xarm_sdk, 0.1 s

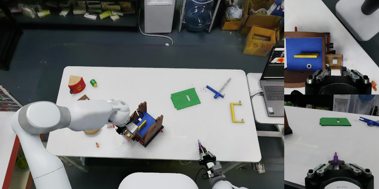R 417 -304 10, 85 18 -50, 24 -97 6, 11. L 450 101 135, 5 -4 -100, -76 65 -7, 23. Camera 48 -13 1338, 46 3 -89, 3 -100 -2
right.set_servo_cartesian([416.6, -303.5, 10.0, 172.7, -60.0, 20.4])
right.set_gripper_position(108)
left.set_servo_cartesian([450.4, 100.5, 134.6, -176.1, 0.0, -130.7])
left.set_gripper_position(219)

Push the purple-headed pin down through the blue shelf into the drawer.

right.set_servo_cartesian([416.7, -302.8, 9.0, 171.9, -59.8, 21.1])
right.set_gripper_position(0)
left.set_servo_cartesian([450.4, 100.5, 134.5, -176.1, 0.0, -130.7])
left.set_gripper_position(206)
